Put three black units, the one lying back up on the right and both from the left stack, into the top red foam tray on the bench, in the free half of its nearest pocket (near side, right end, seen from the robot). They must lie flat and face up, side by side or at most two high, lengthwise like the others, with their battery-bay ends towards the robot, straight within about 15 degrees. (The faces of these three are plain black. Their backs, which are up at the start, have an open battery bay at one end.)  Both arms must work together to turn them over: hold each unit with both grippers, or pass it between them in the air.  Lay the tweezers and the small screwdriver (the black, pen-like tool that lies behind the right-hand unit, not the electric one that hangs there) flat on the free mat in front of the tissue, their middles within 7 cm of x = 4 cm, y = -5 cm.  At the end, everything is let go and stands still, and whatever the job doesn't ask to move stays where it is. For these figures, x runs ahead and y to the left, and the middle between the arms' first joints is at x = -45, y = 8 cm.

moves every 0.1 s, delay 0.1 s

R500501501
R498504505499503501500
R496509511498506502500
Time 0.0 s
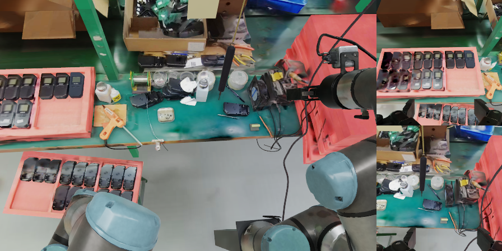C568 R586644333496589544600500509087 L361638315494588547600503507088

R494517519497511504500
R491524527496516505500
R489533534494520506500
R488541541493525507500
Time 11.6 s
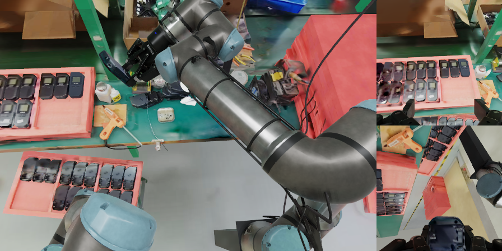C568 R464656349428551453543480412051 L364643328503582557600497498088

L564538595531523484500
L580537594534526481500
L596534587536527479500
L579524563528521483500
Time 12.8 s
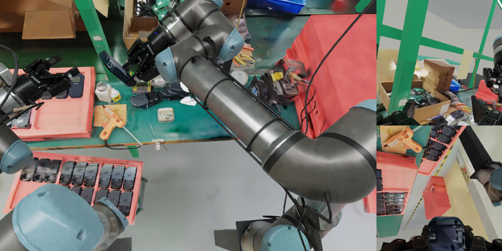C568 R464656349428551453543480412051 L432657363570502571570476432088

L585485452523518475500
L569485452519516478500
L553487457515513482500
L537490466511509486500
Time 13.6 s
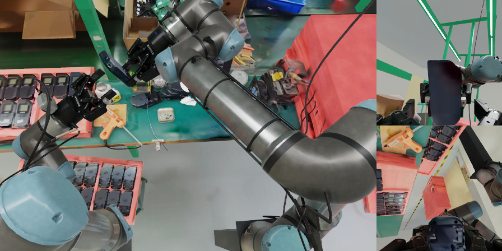C568 R464656349428551453543480412051 L457652346578466553548478415088

L502500498
hold
L503499502500500500482
L506497504499500500482
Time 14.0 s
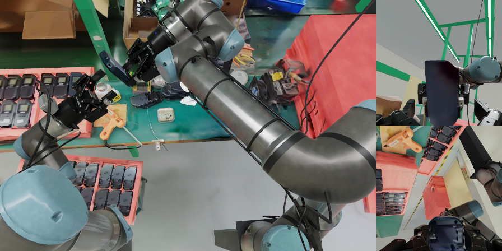C568 R464656349428551453543480412051 L457652346578466553548478415088

L506496505499500500482
L508494506
L508494506500500500494
L508494506
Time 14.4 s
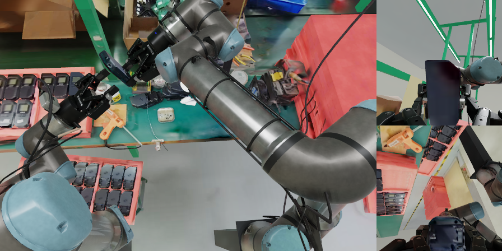C568 R464656349428551453543480412051 L459651347578466553548477415070

L508494505
L508495505
L507495505
L506495504
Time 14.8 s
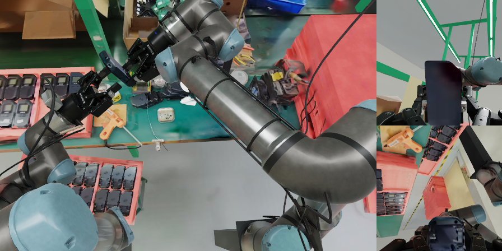C568 R464656349428551453543480412051 L460650349578466553548477415070

L506495504
L505495503500501500500
L505496503
L504496503
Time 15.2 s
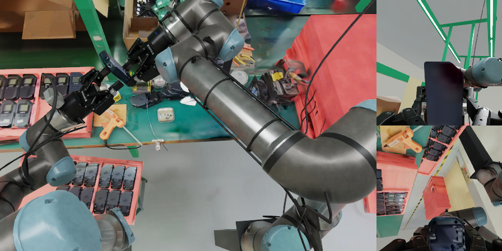C568 R464656349428551453543480412051 L462649350578466553548477415070

L504497502
L504497502
L504497502
L504497502
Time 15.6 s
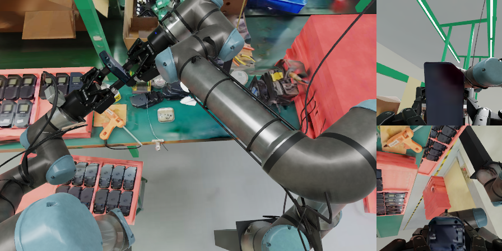C568 R464656349428551453543480412051 L462648350578466553547477415070

L503497502
L503497502
L503497502
L503496502
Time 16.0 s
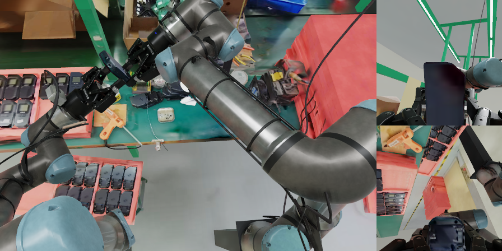C568 R464656349428551453543480412051 L463648351578466553547477415070

L504496502
L503497501
L502497501500500500460
L502498500500500500460
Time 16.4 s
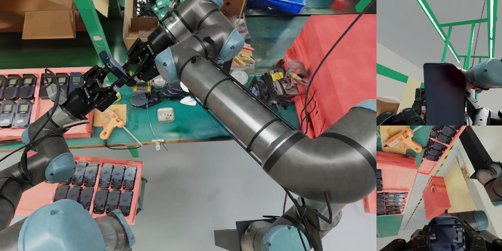C568 R464656349428551453543480412051 L464648351578466553547477415070

L501498500500500500460
L501498500
L501498500500500500460
L500499500500500500460
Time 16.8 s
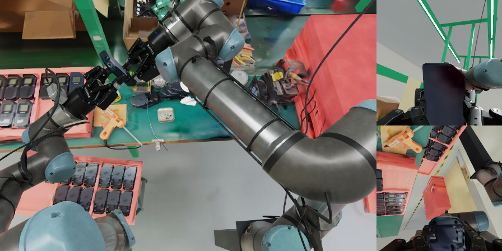C568 R464656349428551454542480412051 L464647351578466553547476415054

L500499500500500500460
L500499500500500500460
hold
R499500499500500500521
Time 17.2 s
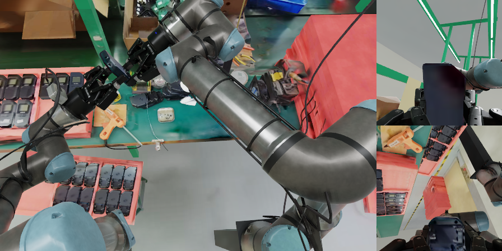C568 R464656349428551454542480412051 L464647351578466553547476415054

R499500499500500500521
R502498501500500500521
R504496503500500500521
R509490507500500500521
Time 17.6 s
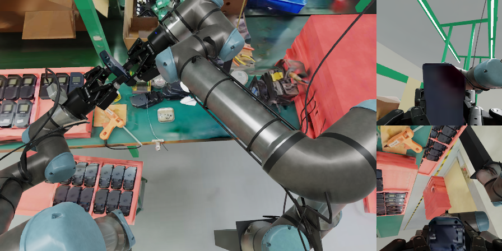C568 R464656349428551454542480412065 L464647351578466553547476415054

R514485512500500500507
R518481516
R521479518
R519481516500500500460
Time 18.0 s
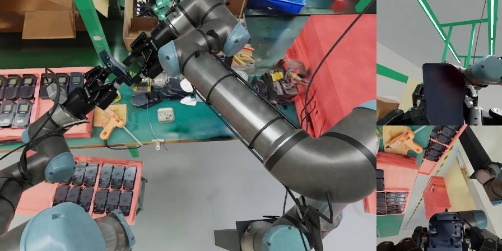C568 R468653352428551454542480412072 L464647351578466553547476415054

R516485514500500500460
R511491510500500500460
R506495507
R503498504500500500460
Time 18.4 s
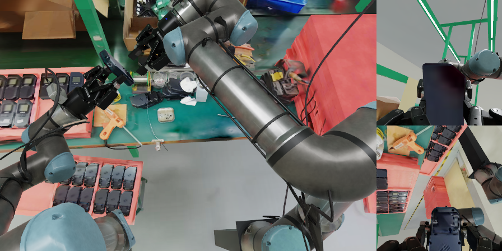C568 R471649355428551454542480412049 L464647351578466553547476415054

R501500502500500500470
R501501502500500500484
R500501501500500500488
R500501501500500500492
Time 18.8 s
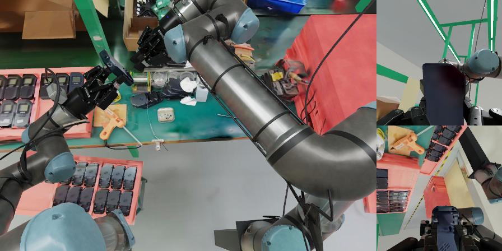C568 R472648355428551454543480412022 L464647351578466553547476415054

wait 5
L501501501
L501505503498501502490
L502512506495502504490
L502520510491503506490
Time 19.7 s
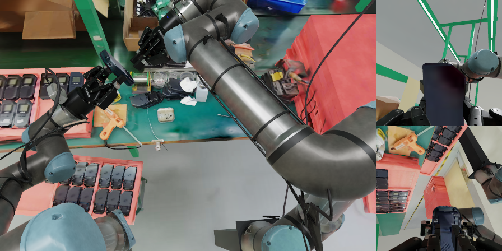C568 R472649355428551454543480412019 L464648352578467553547476415054

L502529513487504509490
L500539517483504512490
L498548519479504514490
L494557521476504517490
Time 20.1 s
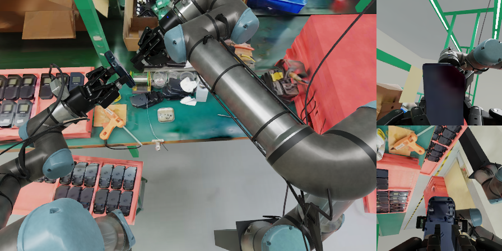C568 R472649355428551454542480412019 L465655355582480553547471416054

L489565522473504519490
L482572521470503521490
L475578520467502523490
L466582518465500525490
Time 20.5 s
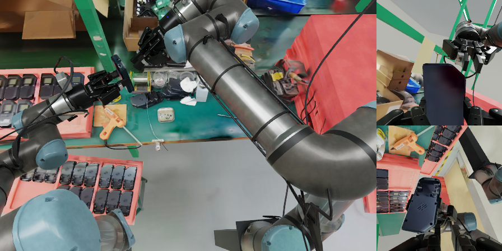C568 R472649355428551454543480412019 L462671360585505552550460423054

L456585515463498526490
L446586512462496527490
L436585508462493528490
L427583504462491529490
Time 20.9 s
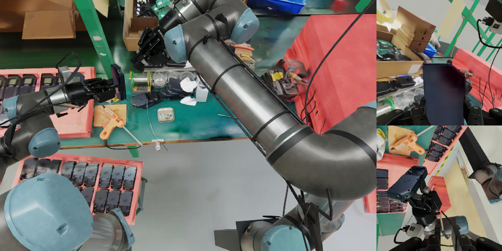C568 R472649355428551454543480412019 L450694364578543545563451440054

L419578500462489530490
L411573496463487531490
L405565492464486531490
L401557489466485531490
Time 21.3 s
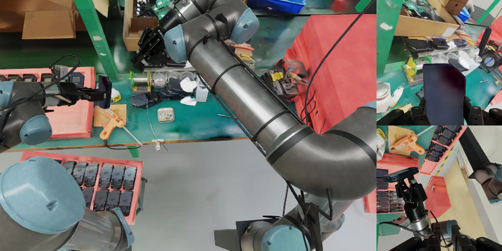C568 R472649355428551454543480412020 L433710364562570535578453459054

L399548486469484531490
L399540484471483530490
L401531483474483530490
L405524483476483528490
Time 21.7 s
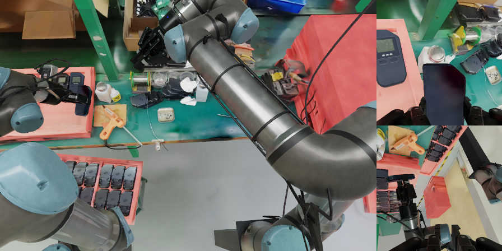C568 R472649355428551454543480412020 L409721361537591521592467480054

L411516483479484526490
L418511484482485524490
L428506485484487521490
L439503487487489518490
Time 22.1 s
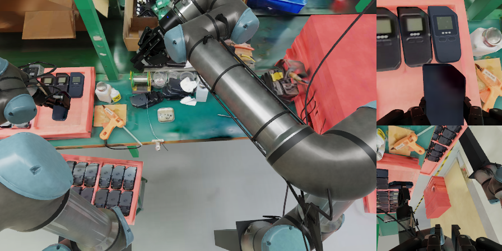C568 R472649355428551454543480412020 L388725358514599508599486497054

L451501489490491515490
L465500492493493511490
L478500495495496507490
L487500497497497504490
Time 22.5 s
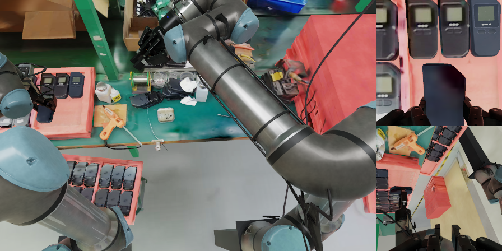C568 R472649355428551454543480412020 L377725355501600501600499505054

L493500498
L497501499
hold
hold
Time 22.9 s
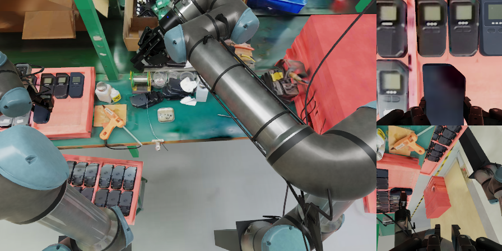C568 R472649355428551454543480412020 L376725355500600500600500506054

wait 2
L500506502
L500512504
L500517506500501500490
L500520507
L500521506
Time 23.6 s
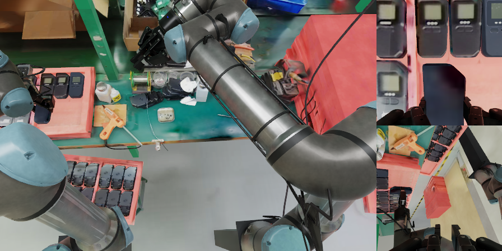C568 R472649355428551454543480412020 L375728356500600499600500506054

L500522504
L500520502
L500518501
L501515500
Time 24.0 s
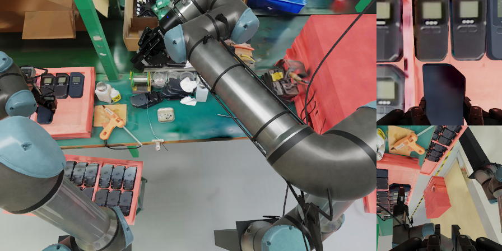C568 R472649355428551454543480412020 L375733357500600500600500505054

L501512499
L501509499
L501507499
L501505500
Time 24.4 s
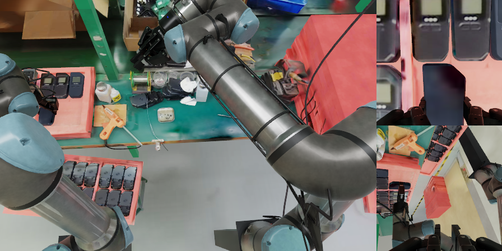C568 R472649355428551454543480412020 L375735357500600500600500505054

L500503500
L500502500500501500514
L500501499500501500509
L501496499500501500509
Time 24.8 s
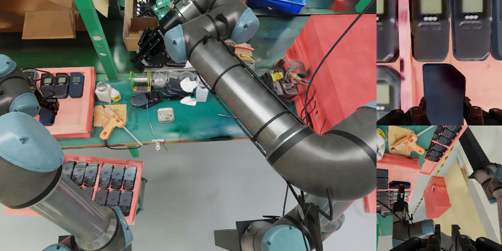C568 R472649355428551454543480412020 L375736357500600500600500505054

L501492499500500500509
L497479499500500500526
L493467499500500500515
L483454499501500500517
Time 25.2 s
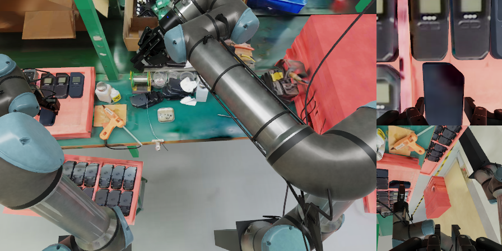C568 R472649355428551454543480412020 L375734357500600499600500505062

L475446498501500500517
L474450498501500500506
L475456498
L482469499
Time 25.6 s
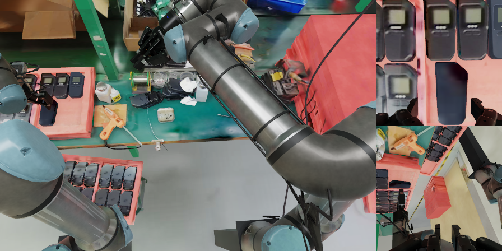C568 R472649355428551454543480412020 L370723356500600499600500505080

L488480499
L493488500
L497493500
L498495500
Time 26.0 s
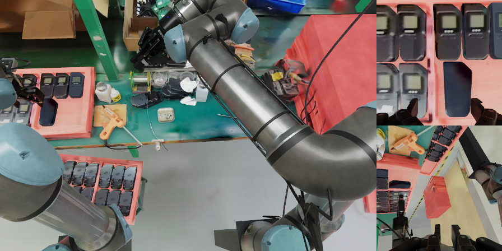C568 R472649355428551454543480412020 L367719356500600500600500505080

L499496500
L499496500
L500497500
L500497500
L500497500
L500497500
L500497500
L500498500
hold
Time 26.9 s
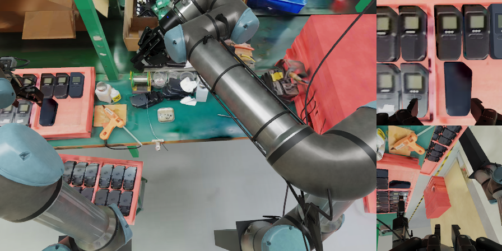C568 R472649355428551454543480412020 L367718356500600500600500505080

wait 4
R502505501500501499500
R507520504502501496500
R516542508504503491500
R528567513507505486500
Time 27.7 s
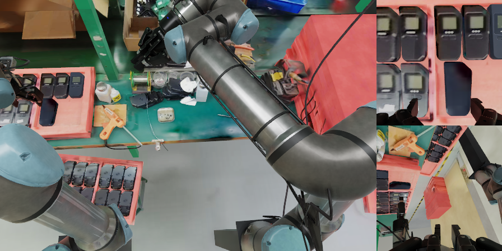C568 R472651356428553454542480411020 L367718356500600500600500505080

R542593517509507480500
R557614521512509475500
R549593517510508479500
R560604518511509476500
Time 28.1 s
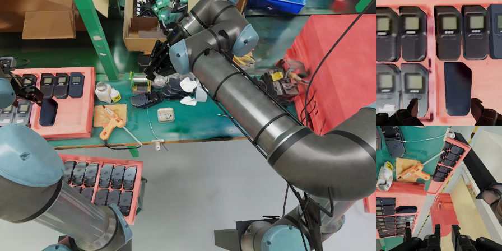C568 R483674360436567463533480408020 L367718356500600500600500505080

R573612519513511473500
R561590515510509478500
R576599516513512475500
R589603514514514472500
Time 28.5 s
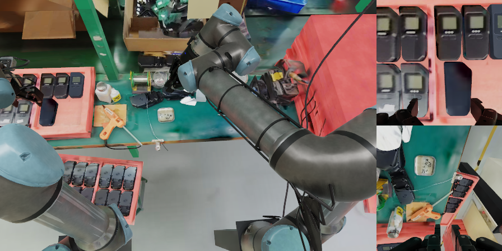C568 R498698364449582474522483404020 L367718356500600500600500505080

R574582511512512478500
R587586509514514475500
R597584507515515474500
R579564505512512479500
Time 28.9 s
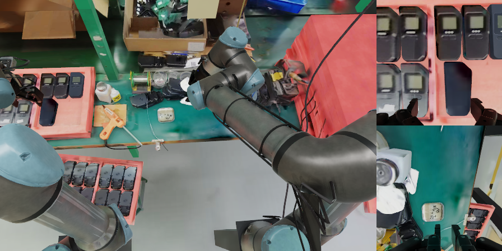C568 R517720366465593488509491401020 L367718356500600500600500505080

R588563502513513477500
R591557499514514477500
R595554496515514476500
R592546494514514478500
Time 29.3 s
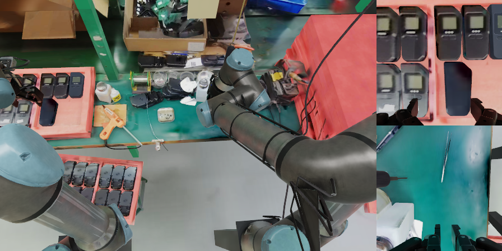C568 R539736366484599502497501400020 L367718356500600500600500505080

R581536493513512481500
R561525494510509486500
R540515495506506491500
R524508497504504495500
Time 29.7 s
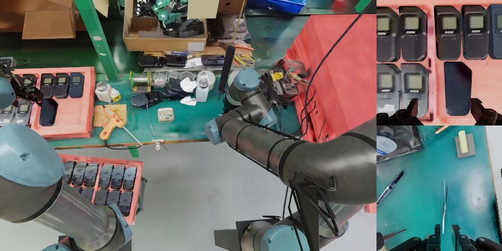C568 R557744364499599512488512401020 L367718356500600500600500505080

R512503499502502497500
R506501500
R503500500
hold
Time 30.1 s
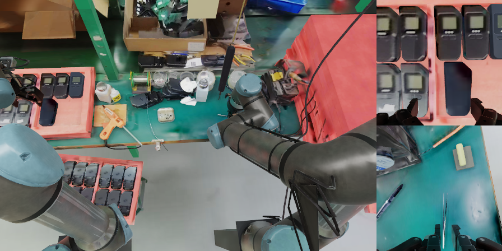C568 R560745364502599513487514402020 L367718356500600500600500505080

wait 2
R500503501
R500506502
R500510502
R500512502
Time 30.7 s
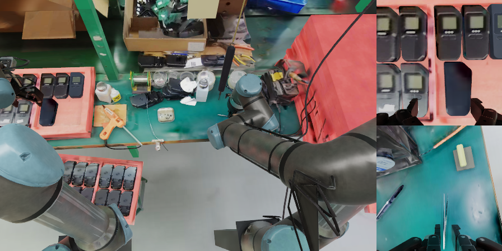C568 R560746364502599514487514402020 L367718356500600500600500505080

R501513501500501500500
R501512501
R501511501
R501511501
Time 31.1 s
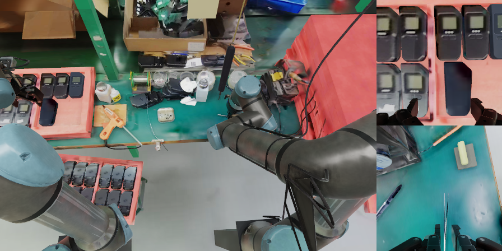C568 R560748365502599514487514402020 L367718356500600500600500505080

R501510501
R501509501
R501508501
R501507501
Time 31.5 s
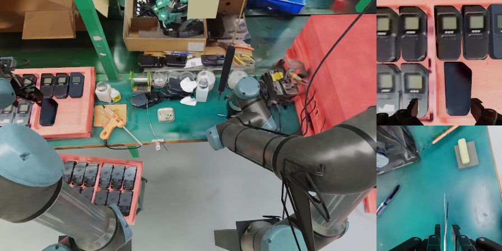C568 R560750365502599514486514402020 L367718356500600500600500505080

R501507501
R501506501
R501506501
R500506501500501500500
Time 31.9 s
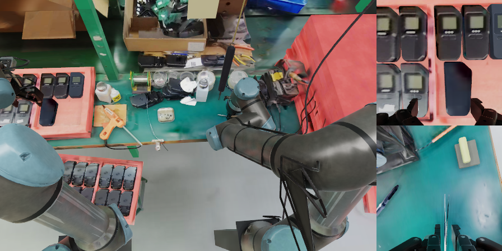C568 R560752365502599514486514402020 L367718356500600500600500505080

R500505501
R500505500
R500505500
R501505500
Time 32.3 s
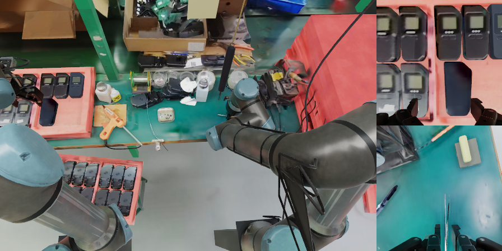C568 R560753365502599514485514402020 L367718356500600500600500505080

R501506500
R501506500
R501505500
R501504500
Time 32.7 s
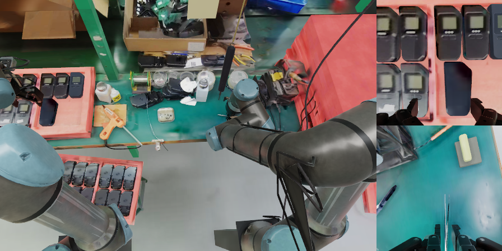C568 R560754365502599514485515402020 L367718356500600500600500505080

R501503500
R500503500
hold
hold
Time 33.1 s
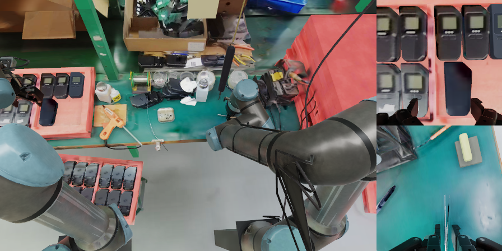C568 R560754365502599514485514402020 L367718356500600500600500505080

hold
R500500500499500500480
R500500500500500500480
R500500500500500500480
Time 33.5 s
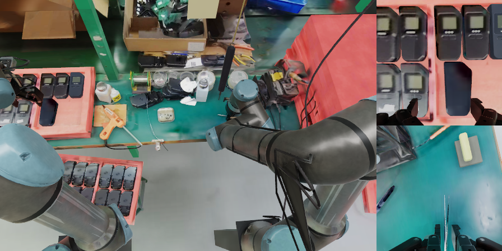C568 R560755365502599514485514402020 L367718356500600500600500505080

hold
R499497500500501500488
R499493500500501500495
R491484497500503500495
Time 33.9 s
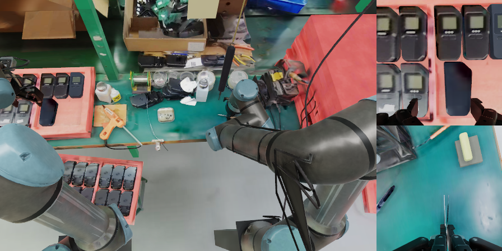C568 R560755365502599514485514402005 L367718356500600500600500505080

R483474495500505500495
R470465491500508500495
R461460488500510500495
R461463488500510500495
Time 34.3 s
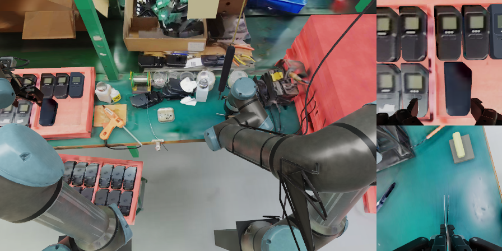C568 R556749364503599514480514403005 L367718356500600500600500505080

R465469489500509500495
R476478492500506500495
R484486495500504500495
R491491497
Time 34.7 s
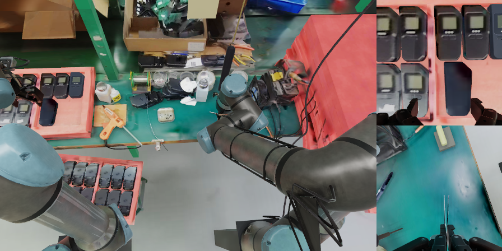C568 R548742361504599513474514404005 L367718356500600500600500505080

R495495499
R497496500
R498497500
R499498500
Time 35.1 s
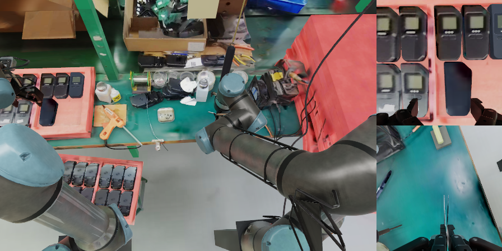C568 R547741361504599513473514405005 L367718356500600500600500505080

R499498500
R499498500
R499498500
R499498500
R499498500
hold
R494501499500501500495
R480507496500505500495
R462515490500509500495
R444523483500514500495
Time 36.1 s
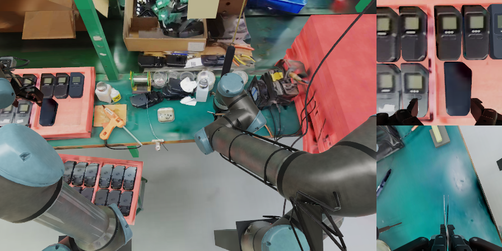C568 R544742360504599513471514405005 L367718356500600500600500505080

R433529478500517500495
R432530475500517500495
R443526478500514500495
R461519484500510500495
